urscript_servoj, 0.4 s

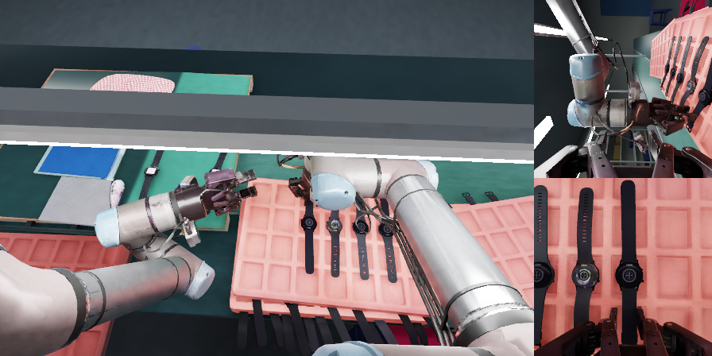R joints 91 -77 103 -116 -90 4, 543 -161 136, -1 0 -100, 5 100 0, 28. L joints 59 -66 127 -241 -126 -89, 483 -9 309, 40 -92 0, 0 0 -100, 60. Camera 118 -58 899, 54 3 -84, 5 -100 0
servoj([1.5906, -1.3419, 1.8023, -2.0160, -1.5677, 0.0772]) # right
rq_move(172) # right
servoj([1.0323, -1.1564, 2.2244, -4.2060, -2.2003, -1.5602]) # left
rq_move(81) # left

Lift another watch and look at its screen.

servoj([1.4742, -1.3765, 1.7971, -1.9792, -1.5697, -0.0436]) # right
rq_move(80) # left
